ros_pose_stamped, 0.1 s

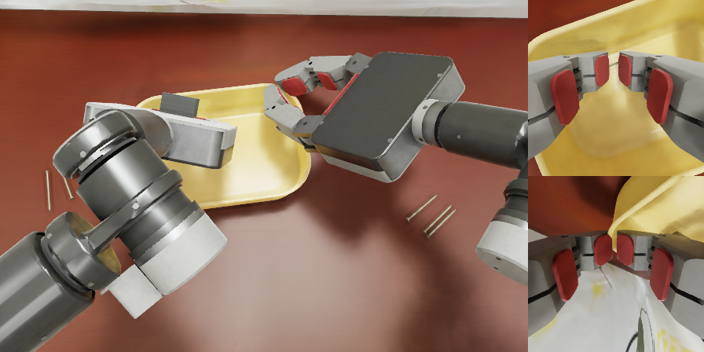R 634 52 57, 47 52 -71, -74 67 0, 9. L 598 169 17, 37 -10 -92, -28 -96 -1, 20. Camera 313 112 769, 27 -5 -96, -6 -100 3
right_pose: {position: {x: 0.6336, y: 0.0521, z: 0.0575}, orientation: {x: -0.374, y: 0.846, z: 0.152, w: 0.347}}
right_gripper: {position: 0.0093}
left_pose: {position: {x: 0.5976, y: 0.1685, z: 0.0165}, orientation: {x: 0.971, y: -0.139, z: 0.195, w: 0.024}}
left_gripper: {position: 0.0200}

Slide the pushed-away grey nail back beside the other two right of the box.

right_pose: {position: {x: 0.6336, y: 0.0523, z: 0.0575}, orientation: {x: -0.375, y: 0.846, z: 0.152, w: 0.347}}
left_pose: {position: {x: 0.5969, y: 0.1674, z: 0.0161}, orientation: {x: 0.966, y: -0.169, z: 0.194, w: 0.030}}
left_gripper: {position: 0.0199}
